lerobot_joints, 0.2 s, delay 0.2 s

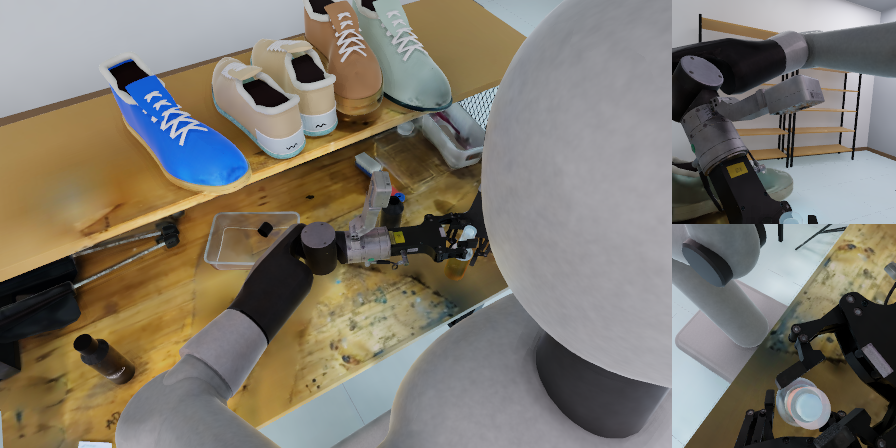R joints -68 110 48 -101 45 -19 73, 272 -202 60, -36 61 -70, 85 53 2, 37. L joints -53 18 80 -79 -58 -7 -54, 278 -193 117, -39 -92 4, -92 39 8, 35. Camera 15 208 724, 52 -28 -81, -48 -88 0
{"right_j1.pos": -68.1, "right_j2.pos": 110.3, "right_j3.pos": 47.6, "right_j4.pos": -101.4, "right_j5.pos": 44.9, "right_j6.pos": -19.4, "right_j7.pos": 73.1, "right_grip.pos": 54, "left_j1.pos": -52.8, "left_j2.pos": 18.4, "left_j3.pos": 79.8, "left_j4.pos": -78.7, "left_j5.pos": -58.5, "left_j6.pos": -7.1, "left_j7.pos": -53.8, "left_grip.pos": 50}

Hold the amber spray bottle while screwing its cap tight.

{"right_j1.pos": -65.1, "right_j2.pos": 101.7, "right_j3.pos": 46.4, "right_j4.pos": -108.0, "right_j5.pos": 43.1, "right_j6.pos": -8.6, "right_j7.pos": 68.1, "right_grip.pos": 0, "left_j1.pos": -48.9, "left_j2.pos": 25.5, "left_j3.pos": 79.7, "left_j4.pos": -93.3, "left_j5.pos": -54.7, "left_j6.pos": -5.0, "left_j7.pos": -35.1, "left_grip.pos": 50}
